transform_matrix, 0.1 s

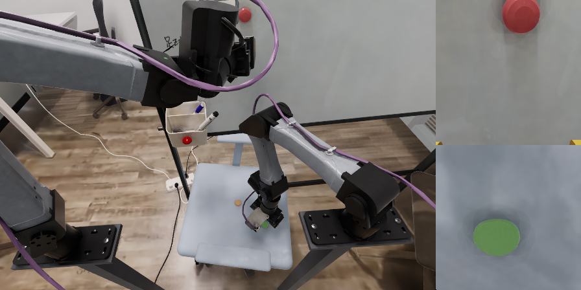R 192 -195 554, 1 3 -100, 75 66 3, 67. L 307 -77 1203, 94 -31 -16, -29 -95 11, 53. Camera -166 -35 1418, 66 1 -75, -5 -100 -6
right matrix: -0.662 0.749 0.012 0.192 0.749 0.662 0.034 -0.195 0.017 0.032 -0.999 0.554; gripper: 0.067
left matrix: 0.182 -0.295 0.938 0.307 0.056 -0.949 -0.309 -0.077 0.982 0.109 -0.156 1.203; gripper: 0.053

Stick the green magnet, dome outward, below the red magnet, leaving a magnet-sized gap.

right matrix: -0.656 0.755 -0.007 0.183 0.755 0.656 -0.003 -0.204 0.002 -0.007 -1.000 0.548
left matrix: 0.182 -0.295 0.938 0.307 0.056 -0.949 -0.310 -0.077 0.982 0.109 -0.156 1.203; gripper: 0.054
